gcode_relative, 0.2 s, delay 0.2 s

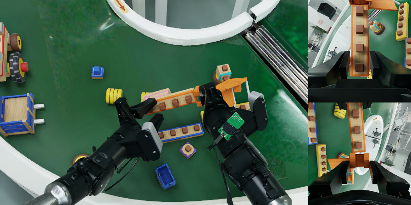R 425 -13 206, 77 34 -54, 42 37 83, 40. L 397 95 161, 87 -41 -28, -46 -47 -75, 30. Camera 10 22 1019, 42 9 -90, 20 -98 0

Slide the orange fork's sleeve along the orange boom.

T1 G91 G1 X2.5 Y-0.5 Z-3.6 A0.0 B0.0 C0.0 S0.0
T2 G91 G1 X-0.1 Y0.1 Z1.0 A0.3 B-0.8 C-0.8 S0.0
